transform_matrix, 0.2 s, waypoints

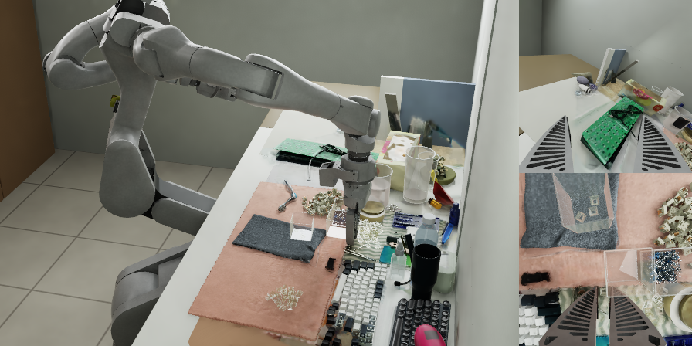R 354 -321 16, 0 0 -100, 45 89 0, 20. L 207 250 165, 92 -2 -39, 12 -94 32, 119. Base. Camera -75 -1878 1071, 10 87 -48, 99 -12 0
right matrix: -0.893 0.450 -0.002 0.354 0.450 0.893 0.004 -0.321 0.004 0.003 -1.000 0.016; gripper: 0.020
left matrix: 0.372 0.120 0.920 0.207 0.344 -0.939 -0.017 0.250 0.862 0.323 -0.391 0.165; gripper: 0.119
base: 0.000 0.000 0.000

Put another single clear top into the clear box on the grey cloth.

right matrix: -0.893 0.449 -0.002 0.353 0.449 0.893 0.004 -0.320 0.004 0.003 -1.000 0.014; gripper: 0.021
